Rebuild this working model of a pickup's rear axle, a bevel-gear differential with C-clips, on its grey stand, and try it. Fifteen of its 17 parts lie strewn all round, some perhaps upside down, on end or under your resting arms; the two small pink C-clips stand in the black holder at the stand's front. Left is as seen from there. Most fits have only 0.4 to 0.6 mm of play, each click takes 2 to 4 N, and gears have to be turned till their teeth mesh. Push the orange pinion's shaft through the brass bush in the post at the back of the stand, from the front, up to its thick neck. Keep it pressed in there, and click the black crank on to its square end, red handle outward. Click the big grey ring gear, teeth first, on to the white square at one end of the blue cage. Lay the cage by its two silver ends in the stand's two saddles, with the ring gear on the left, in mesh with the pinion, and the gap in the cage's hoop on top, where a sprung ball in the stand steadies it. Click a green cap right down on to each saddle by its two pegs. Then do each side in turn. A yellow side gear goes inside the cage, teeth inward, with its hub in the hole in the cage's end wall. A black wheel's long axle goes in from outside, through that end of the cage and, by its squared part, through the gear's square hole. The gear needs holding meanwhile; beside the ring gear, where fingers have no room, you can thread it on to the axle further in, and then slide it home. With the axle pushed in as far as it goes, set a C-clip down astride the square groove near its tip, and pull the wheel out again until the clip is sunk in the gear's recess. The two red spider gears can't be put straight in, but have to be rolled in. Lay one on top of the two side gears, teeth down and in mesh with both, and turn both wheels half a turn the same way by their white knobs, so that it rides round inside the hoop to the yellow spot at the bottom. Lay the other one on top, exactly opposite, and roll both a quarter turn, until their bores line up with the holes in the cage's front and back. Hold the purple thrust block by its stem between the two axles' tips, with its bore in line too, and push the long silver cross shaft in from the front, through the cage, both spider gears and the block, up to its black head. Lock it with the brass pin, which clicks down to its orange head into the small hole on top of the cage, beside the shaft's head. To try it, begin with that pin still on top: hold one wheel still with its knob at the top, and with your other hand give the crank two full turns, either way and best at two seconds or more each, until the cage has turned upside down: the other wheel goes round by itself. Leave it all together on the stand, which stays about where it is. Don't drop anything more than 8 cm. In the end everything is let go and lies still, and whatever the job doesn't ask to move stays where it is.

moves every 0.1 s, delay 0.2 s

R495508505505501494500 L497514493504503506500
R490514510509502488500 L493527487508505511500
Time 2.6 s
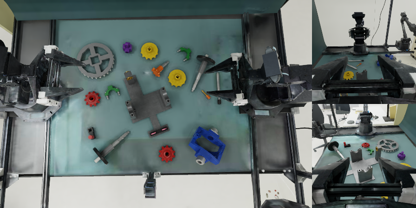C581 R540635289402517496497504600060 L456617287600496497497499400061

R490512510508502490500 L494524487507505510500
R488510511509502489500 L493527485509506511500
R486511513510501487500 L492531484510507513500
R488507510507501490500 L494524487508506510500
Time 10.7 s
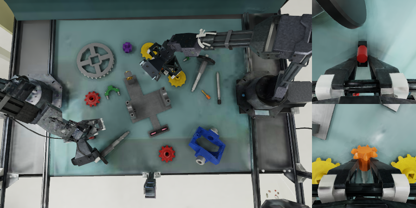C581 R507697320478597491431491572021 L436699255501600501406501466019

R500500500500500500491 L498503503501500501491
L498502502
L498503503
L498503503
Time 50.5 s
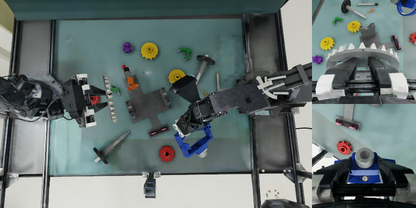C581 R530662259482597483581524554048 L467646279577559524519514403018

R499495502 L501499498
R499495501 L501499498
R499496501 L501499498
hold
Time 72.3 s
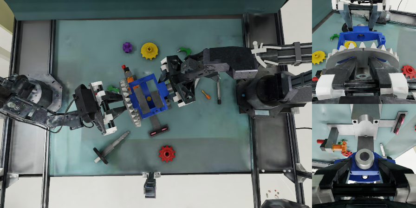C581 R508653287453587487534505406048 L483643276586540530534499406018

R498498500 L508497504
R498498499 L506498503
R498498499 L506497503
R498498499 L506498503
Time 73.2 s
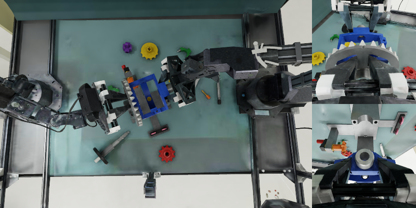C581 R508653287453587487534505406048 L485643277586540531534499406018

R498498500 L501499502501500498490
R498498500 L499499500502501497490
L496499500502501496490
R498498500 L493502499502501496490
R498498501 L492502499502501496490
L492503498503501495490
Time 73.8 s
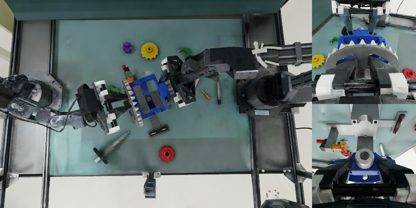C581 R508653287453587487534505406048 L485642276588536531533499406018

L492503498503500495490
L491503498503500495490
L491506497503500496490
L492507498503500496490
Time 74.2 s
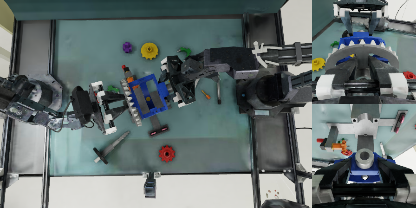C581 R508653287452587487534505406048 L483641276591528531533499405018

L494507499502500498490
L495507500
L496507500
L496508500
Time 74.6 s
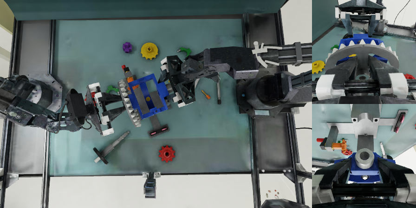C581 R508653287452587487534505406048 L482641275592523531532499405018

L496508500
L497506500
L498505501
L499503501
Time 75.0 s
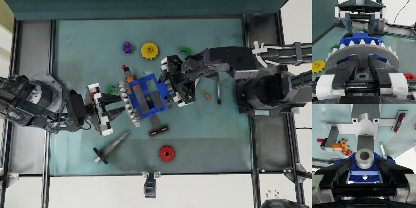C581 R508653287452587487534505406048 L481642275592523531532500405018

L499502501
L499502501
hold
hold
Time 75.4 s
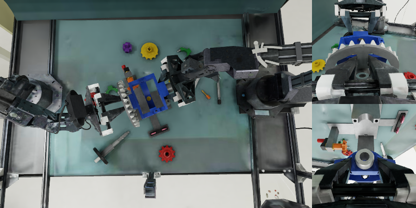C581 R508653287452587487534505406048 L481643275592524532533500405018

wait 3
L501499501501500498490
L501499500501500497490
L501500501502501496490
R500502499 L501499501502500496490
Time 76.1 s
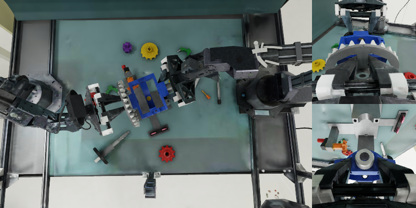C581 R508653287452587487534505406048 L481643276592523532533500406018

L502499501502500497490
L503500502
L504500501
L504500503
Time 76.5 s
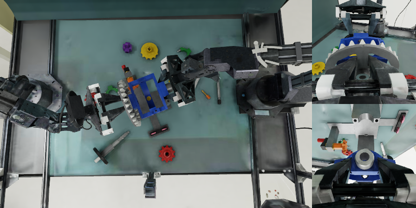C581 R508653287452587487534505406048 L482643276593519532532500405018

L505498504
L505498504
L506497505
L506497504
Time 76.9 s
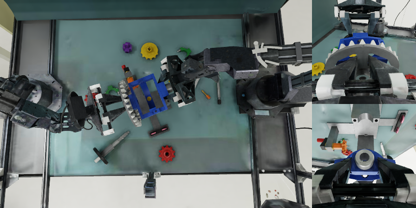C581 R508653287452587487534505406048 L482644276593519531532501405018

L507496504
L507496504
L506494504
L505494504
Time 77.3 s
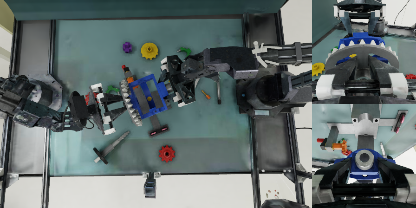C581 R508653287452587487534505406048 L483644276593520531532501405018

L504495503
L504493503
L504494503
L504494503
L504494503
L504494503
L504494503
L504494503
L502494502
L500494501
L498493500500499497490
L497493500500499496490
L497494499501500497490
L498495499
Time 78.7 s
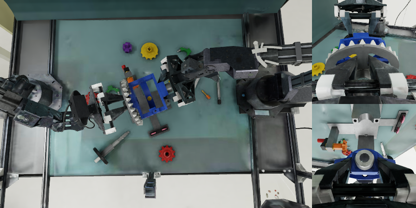C581 R508653287452587487534505406048 L483644277593519532533501406018

L499496499
L499496500
L499496499
L499496499
L499496500
L499497500
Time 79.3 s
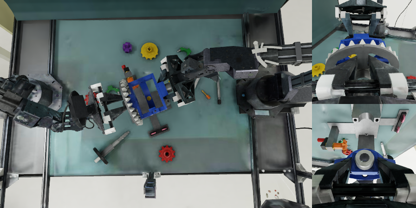C581 R507653287452586487534505406048 L483644277593518532533501405018

L499497500
L499498500
L500498499
hold
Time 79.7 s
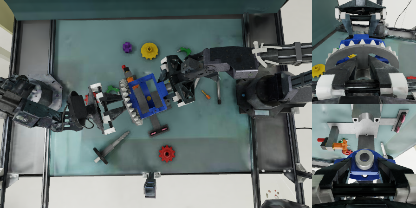C581 R507653287452586487534505406048 L483643277593517532532501405018

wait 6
R501502500 L501502500
R503503500499499500490 L502503500499500500490
R503505500498499501490 L502504500
R505506500 L503506501499500501490
R505506501 L503508501
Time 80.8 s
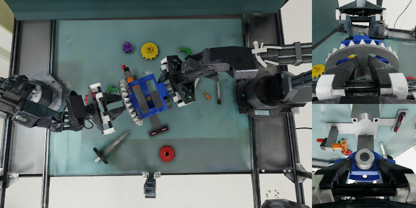C581 R508654287452586485534503406048 L483643276593516531532500405018

R505505502499500501490 L503508502499500502490
R503506503 L502509502
R502506503 L502511503
R501503503 L502509503
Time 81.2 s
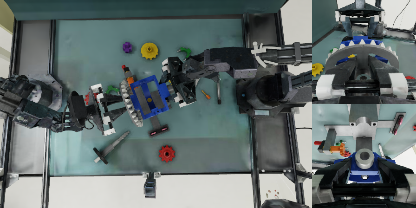C581 R509656286452586484535502406048 L483644275594518530531498405018

R500504503 L501510504
R499506503 L500512504
R499505503 L500511504
R498506503 L499512504
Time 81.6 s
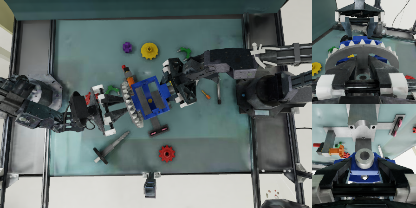C581 R510658286452586484535502406048 L484645275594517530531498405018

R497507502 L498513503
R497506501 L498512503
R496507502 L498513503
R496507501 L497513502
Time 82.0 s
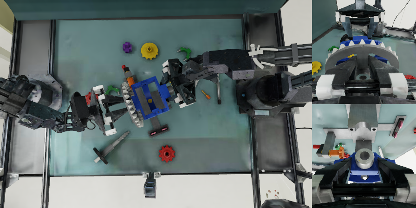C581 R509659286452586484535502406048 L483647275594517531531498405018

R497506501500501502490 L497512502
R497503501 L499508502
R498501501 L499507502
R498501500 L499507501
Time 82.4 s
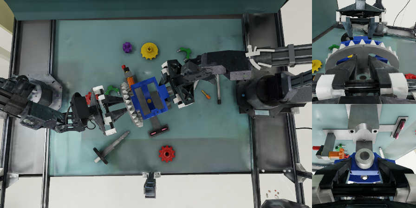C581 R509661287451586484534502406048 L483649276593517531532498405018

R498500500 L499507502
L500506502
R498499501 L499506502
L499504501
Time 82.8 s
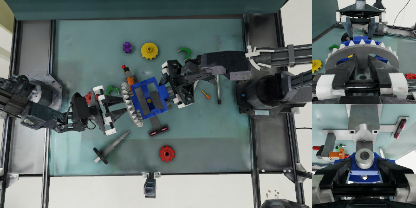C581 R508662287451586484534503406048 L483650276593517531532498405018

R499498500 L500503501
L500503501
L500502501
hold
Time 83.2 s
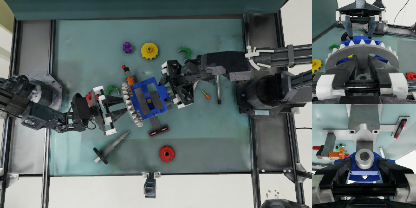C581 R508662287450585484534503406048 L483651276593518531532499405018

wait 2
R499502500 L499503500
R499504500 L497504500
R499505501 L497505499
R499507500 L497506498
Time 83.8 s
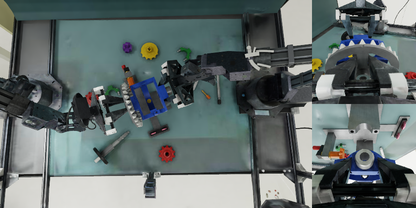C581 R508662287449585485534503406048 L482651276593518531532498405018

R499509500 L496507498
R499510499 L496508497501501500490
R499511500 L496508497
R500508500 L496506497
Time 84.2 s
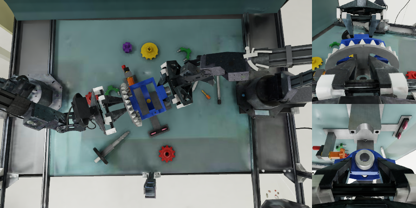C581 R507663287449585485534503406048 L481653276593518532533498405018

R501509500 L498506496
R501511499 L498508497
R501510499 L498507497
R501510499 L498506497
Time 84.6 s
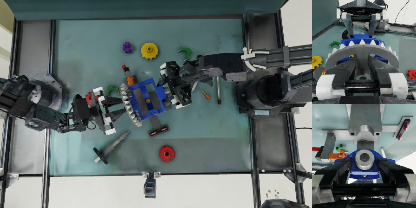C581 R507665287449585485534503406048 L481655276593518532533499405018

R501510500 L499507497
R502510500 L499506497
R502510499 L499506497
R501511499 L498507498
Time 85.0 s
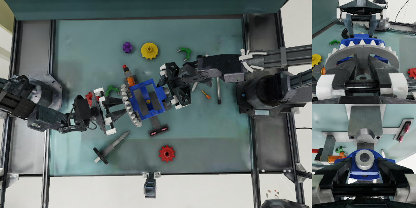C581 R507667287449585485534503406048 L481657276593518532533499405018

R501510500 L498506497
R501510499 L498506497
R501512500500500500490 L499507497500502501490
R501510500 L499505498
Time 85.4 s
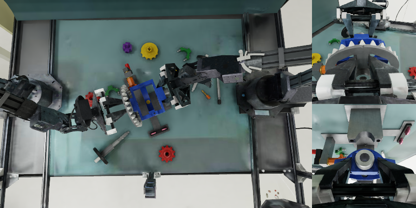C581 R507669287449584485534503406048 L481659276593518532532499405018

R502511500 L499506498
R501511500 L499508498
R501510500 L499507498
R502508500 L498504498
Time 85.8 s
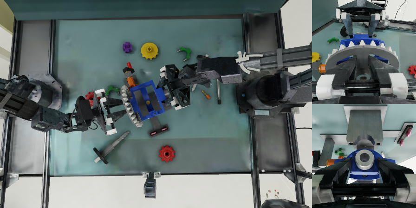C581 R507671286448584485534504406048 L481661276593518531532499405018

R502506501 L498502498
R502505501 L498502499
R502505501 L498502498
R502506501 L498502498
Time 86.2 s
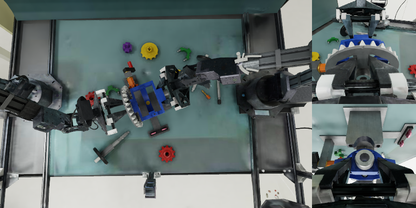C581 R507672286448584485534504406048 L481661276593518531531499405018

R502505500 L498503499
R502504501 L499501499
R502503500
R501502500
R501502500
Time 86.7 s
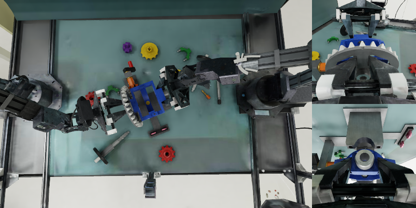C581 R507673286448584485533503406048 L481662276593519531531499405018

hold
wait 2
R501504500 L500502499
R501506500500499501490 L501505499500500501490
R501507501 L501506499
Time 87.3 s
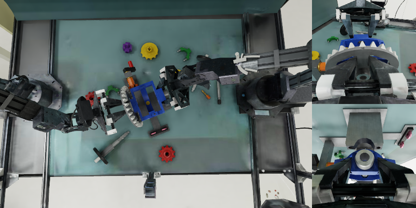C581 R507673286448584485533503406048 L481662276593519530531499405018

R501507500500499502490 L502506500
R501507500 L501507501
R500507500 L501508501
R500507500 L500507500
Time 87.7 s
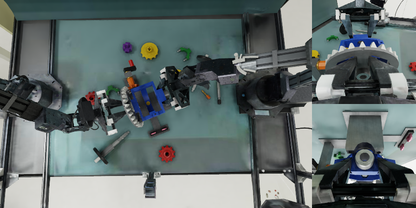C581 R507676287447583484534504406048 L481664276593519530531500405018

R499507500 L500508500
R499509500 L500510501
R499510500 L500511500
R499507499 L499510500
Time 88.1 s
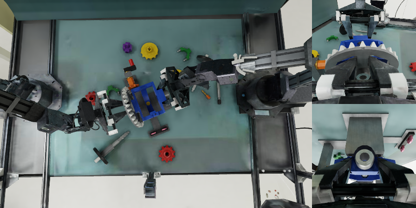C581 R507677287446583484534504406048 L481665276594517531531499405018

R500500500 L500500500500500500490
R500500500
hold
hold
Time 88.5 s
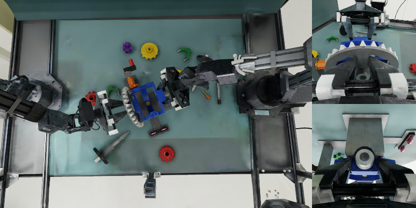C581 R507677287446583484534504406048 L481665276594516531532499405018

hold
R499499500 L501501500499500502490
R500498500 L502499501499500503490
R500497500 L504498501498500504490
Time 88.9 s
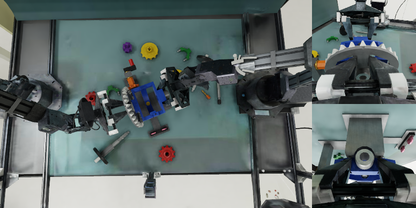C581 R507677287446583484534504406048 L481665276594517531531499405018

R500496500 L504498502498500504490
R499496500 L505498502498500505490
R499497501 L506497503497500505490
R499496500 L506497504497499505490
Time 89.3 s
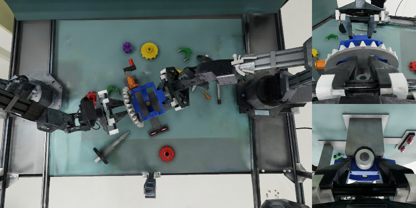C581 R507677287447583484534504406048 L482665276593522530531499405018

R500496500 L506496503497499505490
R500496500 L506495503497499505490
R499496500 L507495504497499504490
R499496500 L507495504497499504490
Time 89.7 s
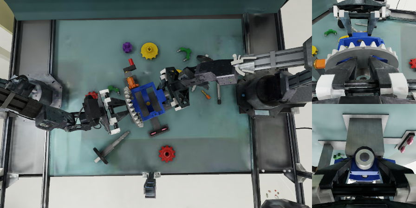C581 R507677287447583484535504406048 L483666276591530529531499405018

R500496500 L507495504497499504490
R499496501 L507494504498499502490
R499496500 L506493504
R499496500 L505493504
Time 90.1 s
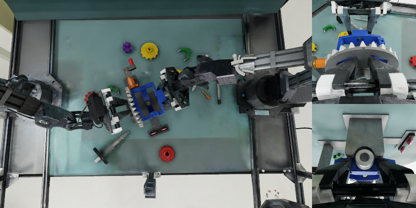C581 R507677287447583484535504406048 L484666276589537528531499405018

R499496500 L505493503
R500497500 L505493503
R499496501 L505493503
R499496500 L504492503
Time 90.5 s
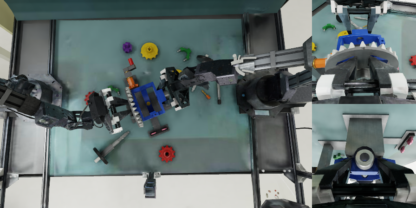C581 R507677287447583484535504406048 L484666276588537528531499405018

R500496500 L504493503
R499496500 L504493503
R499496500 L504493502
R498496500 L503493502
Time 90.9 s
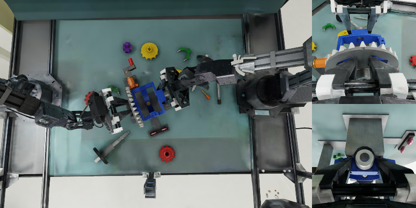C581 R507677287447583484535504406048 L484666276588538528531499405018

R497497499 L502494502
R496496499 L501494502
R495497499 L500495502
R495498499 L500496501
R495499499 L500497502
R495498499 L500498503
R496499498 L500498502
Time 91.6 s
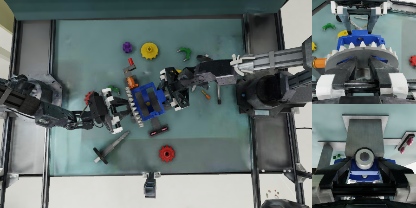C581 R507678287448584484535504406048 L484666276588537528531498405018

R495498499 L500500502
R495500499 L500501502
R496500499
R496499499 L500501502
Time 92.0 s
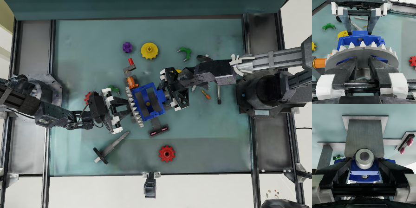C581 R507678287448584484535504406048 L484666276589537528531498405018

R495499500
R495499499 L500501502
R495499499
R496499499 L500501502
R496499499 L500501502
R495499499 L500501502
R495499500 L500500502
R496499499 L500501502
R496499500 L500502501
R497499499 L499504502
R497498499 L499505501
R498498499 L498507502
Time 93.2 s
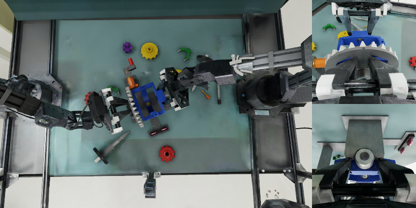C581 R507678287448584484535503406048 L484666276589536528531497405018

R497497500 L498507501
R498498499 L497508501
R498498499 L497508501
R497497499 L497507501
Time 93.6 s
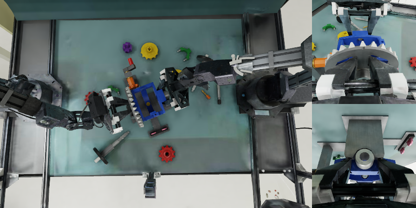C581 R507678287448584484535503406048 L484667276589535529532497405018

R497497500 L497506501
R497497499 L497506501
R498498500 L497506501
R497497500 L498506501
R498497499 L498506501
R498498500 L497506501
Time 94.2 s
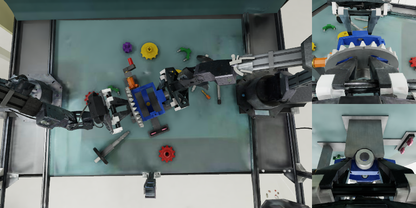C581 R507678287448584484535504406048 L484667276589535529531497405018

R498498500 L498506501
R499500500 L499504500
R500502500500500500490 L500502500
R500502500500500500514 L500502500500500501514
R500502500500500499510 L499503501500500501510
R501501500500500499507 L500502501500500500507
L500502501
